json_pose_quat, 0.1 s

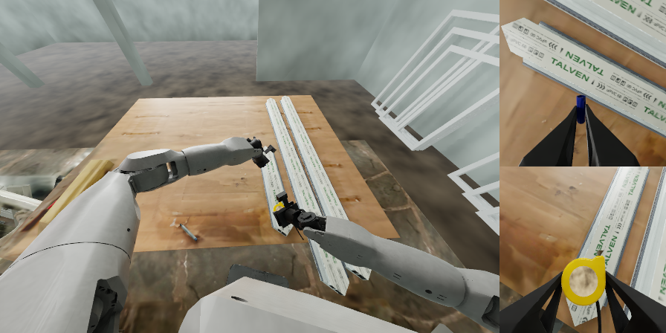R 416 -17 103, 45 40 -79, 67 -74 0, 62. L 676 109 102, 25 -23 -94, -70 -72 -1, 13. Base. Head 12 53. Camera 148 72 774, 59 13 -79, 21 -98 0
{"right": {"position": [0.416, -0.017, 0.103], "rotation": [0.114, -0.884, -0.340, -0.300], "gripper": 0.062}, "left": {"position": [0.676, 0.109, 0.102], "rotation": [0.060, 0.912, -0.371, 0.161], "gripper": 0.013}, "base": [0.000, 0.000, 0.000], "head": [0.211, 0.917]}

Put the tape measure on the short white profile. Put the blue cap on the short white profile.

{"right": {"position": [0.422, -0.029, 0.100], "rotation": [0.106, -0.893, -0.313, -0.304], "gripper": 0.035}, "left": {"position": [0.681, 0.085, 0.089], "rotation": [0.061, 0.914, -0.372, 0.148], "gripper": 0.000}, "head": [0.211, 0.919]}
